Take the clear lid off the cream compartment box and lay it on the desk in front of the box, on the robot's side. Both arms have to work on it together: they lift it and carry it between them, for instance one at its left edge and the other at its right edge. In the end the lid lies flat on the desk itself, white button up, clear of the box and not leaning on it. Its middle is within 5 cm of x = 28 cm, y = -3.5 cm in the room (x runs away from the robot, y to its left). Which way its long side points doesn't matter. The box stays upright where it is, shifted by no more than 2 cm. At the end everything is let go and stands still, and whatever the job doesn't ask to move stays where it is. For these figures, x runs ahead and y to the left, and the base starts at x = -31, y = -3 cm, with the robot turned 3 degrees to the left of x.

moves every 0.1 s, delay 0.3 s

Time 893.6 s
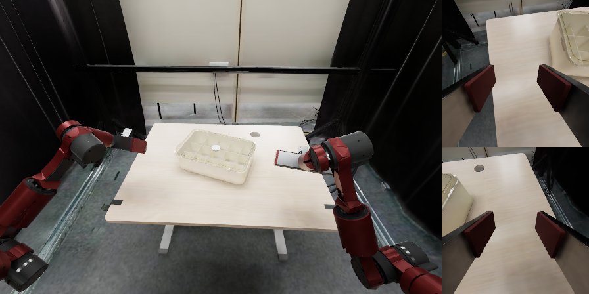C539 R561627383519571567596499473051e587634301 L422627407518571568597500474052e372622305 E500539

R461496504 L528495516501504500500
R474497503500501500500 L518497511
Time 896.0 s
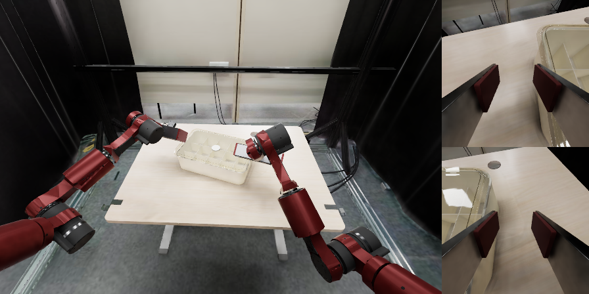C539 R538640404525571566594499465042e563625301 L452639437524571566594500466042e399609320 E500539

R497500501 L504500499
L502500499
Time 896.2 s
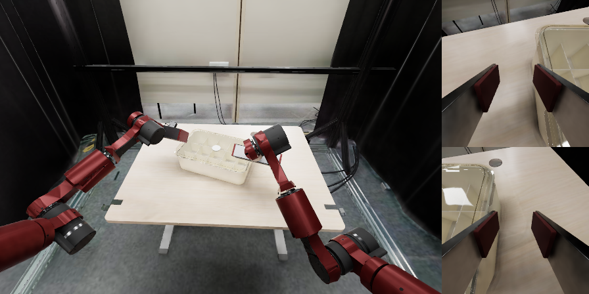C539 R537641404525571565594499465042e562624301 L453639436524571567594501466042e399609320 E500539

R499495501 L501496499
R499491501 L501492500
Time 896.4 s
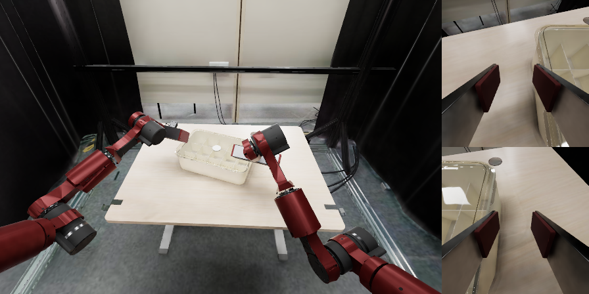C539 R537641404526572565594498465041e561624301 L453639436523571567594501466041e400609320 E500539

R499486500e492494500 L502488500
R499483500e490493500 L502484500
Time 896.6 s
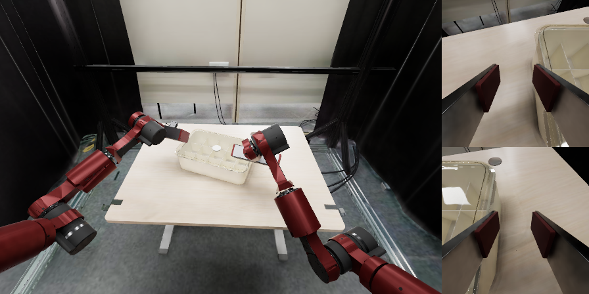C539 R537641404526572565594498465041e561624301 L453639436523571567594501466041e400609320 E500539

R498487500 L501486500
R498490500 L501490499
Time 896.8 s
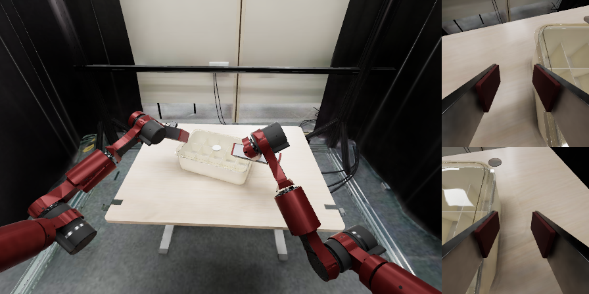C539 R537640404526572565594497465041e561623301 L453638436523571566594501466041e400608320 E500539

R499494500 L501495499
R499498501
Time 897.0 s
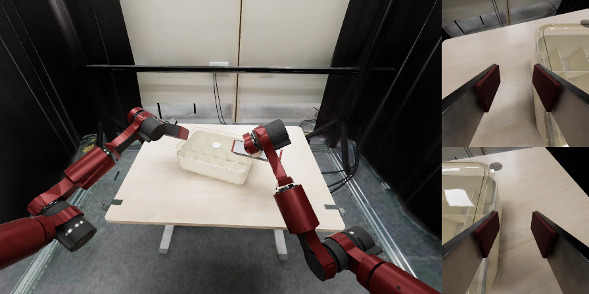C539 R537637404526572564594498465041e559622301 L453635436523571566594501466041e400607321 E500539

hold
hold
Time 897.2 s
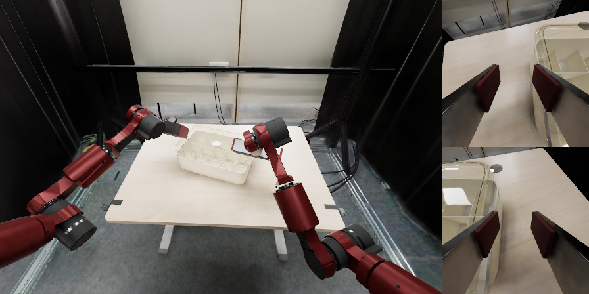C539 R537635404526572564594498465041e558621302 L453633436523571566594501466041e400607321 E500539

hold
hold
